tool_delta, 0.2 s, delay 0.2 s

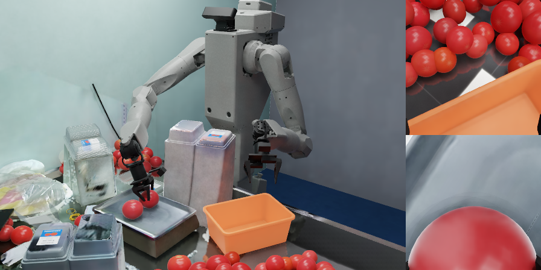R -215 788 1417, 34 92 -21, -9 -19 -98, 66. L 217 651 1308, -4 64 -77, -100 0 5, 89. Base. Head 0 54. Camera 913, 0 34 94, 100 0 0

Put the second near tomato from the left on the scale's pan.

R501502504499501499524 L500500500500500500500 B500500500
